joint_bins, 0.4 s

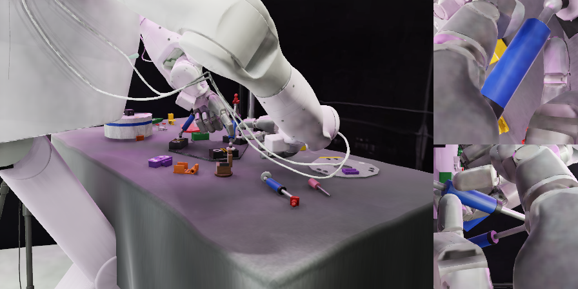R joints 55 -47 13 59 -54 44 25, 403 -164 81, -52 85 -12, -67 -32 67, 35, tips -52 -75 197, -49 -117 196, -27 -78 95, -8 -80 90, 11 -87 79. L joints 103 -7 -44 89 16 -39 -20, 423 -91 58, -10 -74 -66, 51 54 -68, 24, tips -49 78 192, -48 111 192, -30 81 94, -8 84 90, 10 90 79. Camera -225 -891 267, 58 78 -22, 80 -60 0

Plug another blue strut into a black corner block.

128 128 128 128 128 128 128 101 128 128 128 128 128 128 128 128 128 128 128 128 128 128 128 129 127 128 130 128 128 128 86 127 126 129 127 130 129 128 128 128 128 128 128 128 128 128
